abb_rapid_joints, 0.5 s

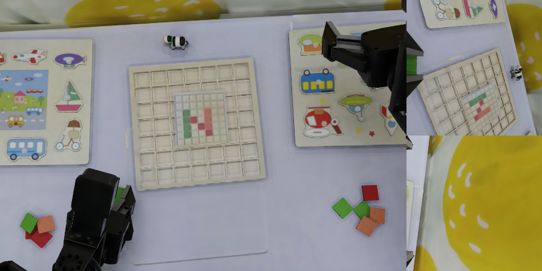R joints -1 -14 -6 -141 -32 82 -13, 460 -228 216, 80 10 -59, 14 -99 1, 107. L joints 37 24 -16 -148 19 61 22, 251 136 71, 63 -15 -76, -30 -95 -6, 24. Camera 158 5 837, 23 -1 -97, -4 -100 0
T_ROB_R: MoveAbsJ [-0.6,-14.0,-6.0,-141.2,-31.8,82.2,-13.3], vmax, fine, tool0;
T_ROB_R: g_MoveTo 106.6;
T_ROB_L: MoveAbsJ [36.9,23.8,-16.2,-148.3,18.5,61.2,22.1], vmax, fine, tool0;
T_ROB_L: g_MoveTo 23.6;

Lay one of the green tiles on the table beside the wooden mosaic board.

T_ROB_L: MoveAbsJ [35.2,24.2,-15.1,-151.5,14.7,70.8,13.9], vmax, fine, tool0;
T_ROB_L: g_MoveTo 16.6;
